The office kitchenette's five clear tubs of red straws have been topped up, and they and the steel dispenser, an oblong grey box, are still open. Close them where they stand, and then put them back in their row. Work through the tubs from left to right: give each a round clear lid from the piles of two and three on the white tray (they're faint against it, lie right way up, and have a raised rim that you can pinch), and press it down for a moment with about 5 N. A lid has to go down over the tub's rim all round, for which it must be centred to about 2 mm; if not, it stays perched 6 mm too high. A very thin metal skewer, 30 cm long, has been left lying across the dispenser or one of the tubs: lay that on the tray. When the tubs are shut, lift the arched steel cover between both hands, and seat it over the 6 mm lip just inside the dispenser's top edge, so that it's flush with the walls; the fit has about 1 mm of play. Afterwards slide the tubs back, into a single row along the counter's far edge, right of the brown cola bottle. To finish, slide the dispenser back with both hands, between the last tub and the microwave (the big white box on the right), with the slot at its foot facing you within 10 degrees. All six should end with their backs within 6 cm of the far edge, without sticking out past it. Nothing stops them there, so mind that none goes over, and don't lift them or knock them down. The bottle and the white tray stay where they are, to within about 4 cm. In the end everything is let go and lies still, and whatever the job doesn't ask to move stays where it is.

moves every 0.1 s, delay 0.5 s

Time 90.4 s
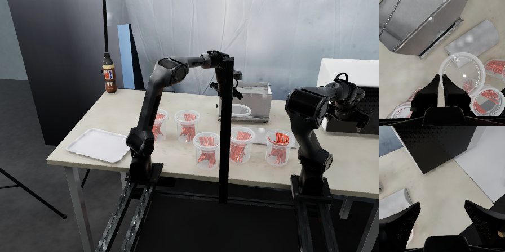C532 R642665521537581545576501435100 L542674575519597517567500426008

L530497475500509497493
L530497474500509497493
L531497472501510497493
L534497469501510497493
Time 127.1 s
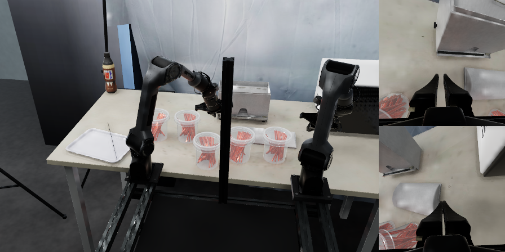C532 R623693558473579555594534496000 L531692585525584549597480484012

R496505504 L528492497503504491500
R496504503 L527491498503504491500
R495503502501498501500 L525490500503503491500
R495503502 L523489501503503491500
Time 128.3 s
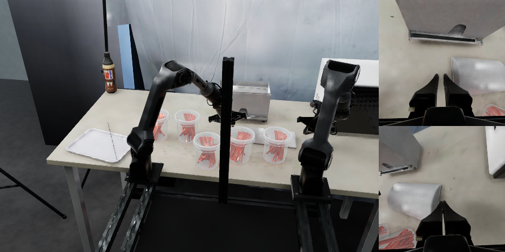C532 R621699561472578556594535499000 L545701577531583546595476478012

R497500500 L516484505503502492500
R498500500 L513486504502502493500
R498501500 L509489502502501495500
L505493501
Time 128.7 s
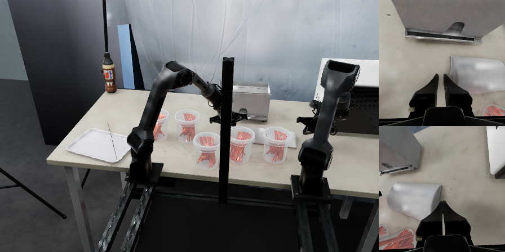C532 R621699561471578556594535499000 L546701576532583546595476478012

L502495501
L500496501
L500497500
hold
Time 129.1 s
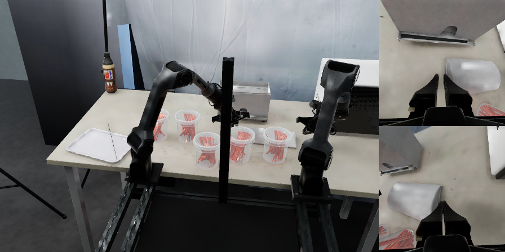C532 R621699561471578556594535500000 L550699577537580546593471475012

hold
hold
hold
R497509499 L500511498498500501489
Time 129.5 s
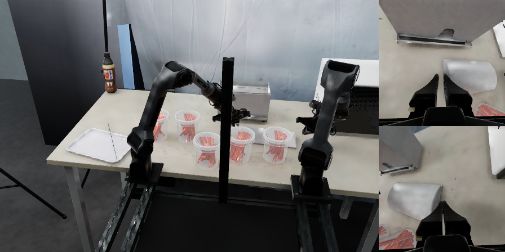C532 R621699561471578556594535500000 L550698577538579547592470475012

R496519498 L501521497496501501489
R494525497 L502529495495501502500
R495527497500500499500 L502535494494501502500
R494520498 L505528495495501502500
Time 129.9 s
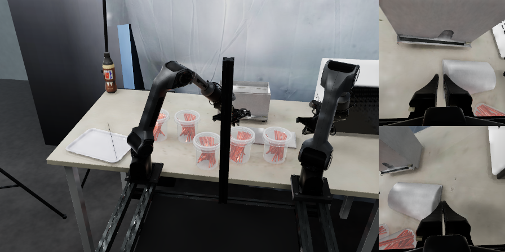C532 R621699561471578556594535500000 L550698577538579547592470475012

R493513500 L509519496497501501500
R490506501500500499500 L514509495498502500500
R488503501500499500500 L517504493499502498500
R484501499500497502500 L521499489500505496500
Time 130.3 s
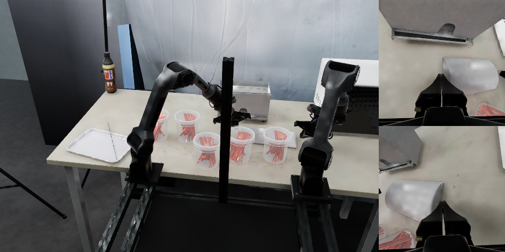C532 R618705560469577556593537501000 L551703576538581544592470475000

R481500498501495504500 L525496485500506494500
R473498497501492506500 L534491480501509492500
R466496496501490508500 L543486474501511489500
R466494496502490508500 L543482475502511488500
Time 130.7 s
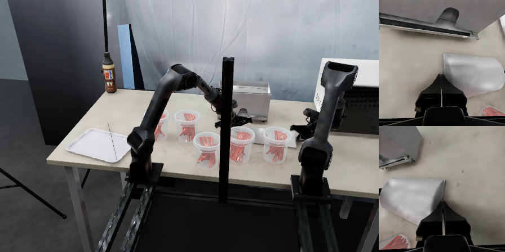C532 R615708561469577556593536502000 L554706575540582542592468475000

R467491497502491508500 L543478477502511488500
R467481496501491508500 L543467479503510487500
R466471496501491509500 L542456481505510487500
R465454495500491509500 L540437485507507486500
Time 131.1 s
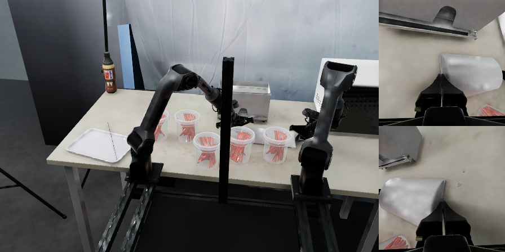C532 R615708561470577556593536501000 L554706575540582541592468475000

R465460497501490509500 L540441487507507486500
R465453496500490510500 L539431490508506486500
R465446495499490510500 L536426489508505487500
R465455494499490510500 L535437487506506487500
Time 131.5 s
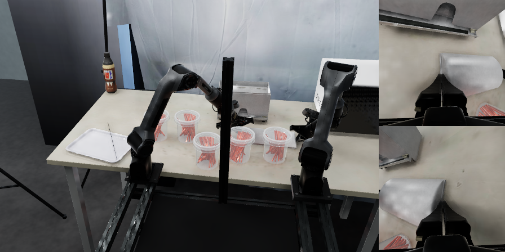C532 R615707560470578555594535500000 L554705573539583540592469475000

R466452493498491510500 L533434486506505488500
R465447495498491509500 L531432487505506489500
R465436498498492509500 L528424489504505489500
R460435509498491508500 L522425498503506490500
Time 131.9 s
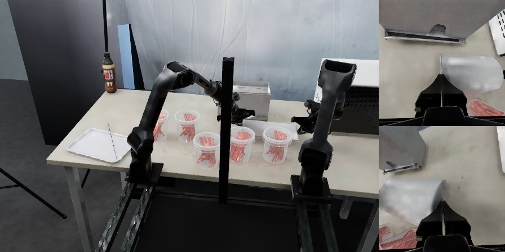C532 R615694561471578556594535500000 L555692575539581544592469475000

R454440517498491508500 L517430506502505490500
R449455524497490508500 L513446514502505491500
R447468526497491508500 L512460516502505491500
R448478526497491507500 L513470516502505491500
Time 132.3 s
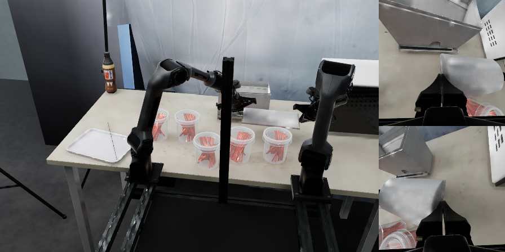C532 R615679562470577557593536501000 L554677576539579548592469477000

R447487527497491507500 L514478517502505491500
R447491529497491507500 L515483519502505492500
R448493530497491506500 L516488519502504492500
R447493531498491506500 L517491519502504492500
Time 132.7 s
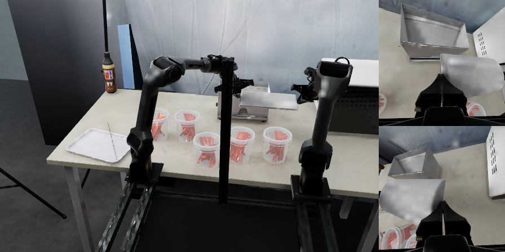C532 R610664572469576557593536503000 L549663584538579548593469479000

R446493532499492506500 L518492519502504492500
R445492531499492506500 L518492519502505492500
R445491530500492505500 L520492517502505492500
R446491526500492505500 L522492513501505492500
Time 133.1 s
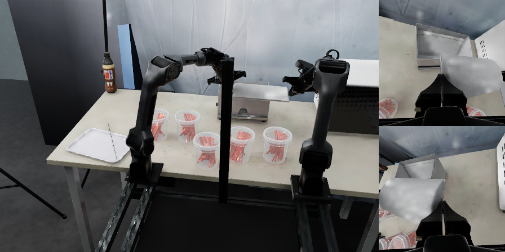C532 R604662584466577555593537506000 L542660595536579549593469481000

R448490521500492505500 L525493508501506493500
R449490515499492505500 L528493503501506493500
R452489509499492505500 L531494497501506493500
R453489506500492505500 L533494494500506493500
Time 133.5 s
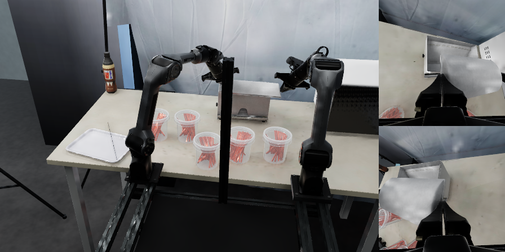C532 R598663596465577554593537507000 L536660606535579550594469483000

R454489504500492505500 L534494493500506493500
R454488503500492506500 L534494492500507493500
R453487502500492505500 L534495491500506493500
R453487502500492505500 L535495491500506493500
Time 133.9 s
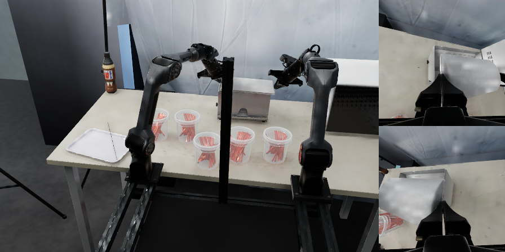C532 R594664604465577553593537508000 L532660613535579551594469484000

R453487502500492505500 L535495491500506493500
R453487501501492505500 L535495491500507493500
R454487498500492505500 L537496488500507493500
R455487496501492505500 L538495486500507493500
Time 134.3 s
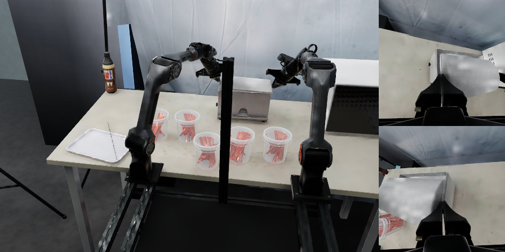C532 R593665607464577553592538508000 L531660616535579551594469484000

R456486495501492505500 L539495484500507493500
R457486494501492505500 L539495484500507493500
R457486494501492505500 L539495484500507493500
R456486494501492505500 L539495484500507493500
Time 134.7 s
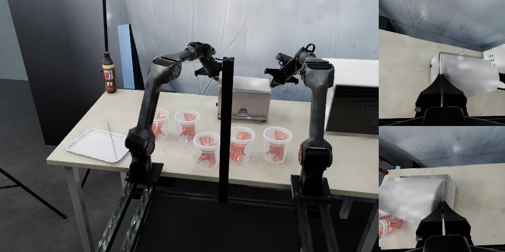C532 R592665609464577553592538508000 L530660618535579551594469485000

R456486494501492505500 L539495484500507493500
R457486494501492505500 L539495483500507493500
R457485503497492506500 L539498491497506493500
R458484512494492506500 L540501498493506494500
R458484517493492507500 L540503503491507494500
R458484518493493507500 L541506502489507495500
R458489509495493507500 L540511493491508494500
R458493500497494506500 L540515484494508494500
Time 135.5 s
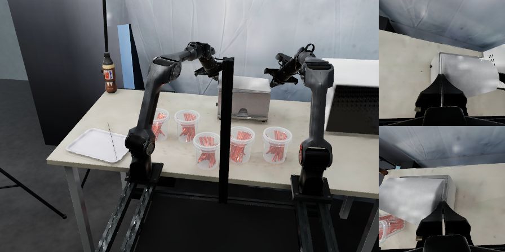C532 R591665610464577552592538508000 L530660619535579551594469485000

R458493495499494505500 L540515480497508494500
R458490497501494505500 L541513480498508494500
R458491498501494505500 L541511481499507493500
R458492498501494505500 L541509481499507493500
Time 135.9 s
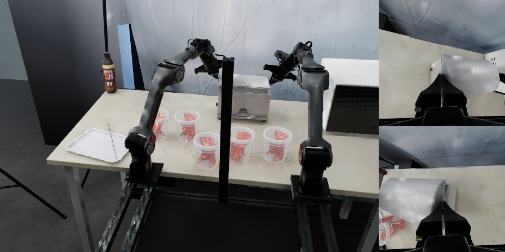C532 R592666618462581544591540505000 L530662626534583545594468489000

R459492495501494506500 L542504478500507492500
R461493493501494506500 L544499474500507493500
R462494490501494506500 L545499471499507493500
R463494488501494506500 L546498469498507494500
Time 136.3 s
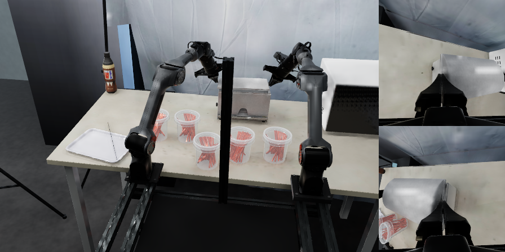C532 R592667617462582542592540505000 L530667626533585542594468489000

R463494488500494506500 L546497470498507494500
R463495490500494505500 L546496471498507494500
R464496491501494505500 L546494471498507494500
R463497491501494506500 L545493471498507494500
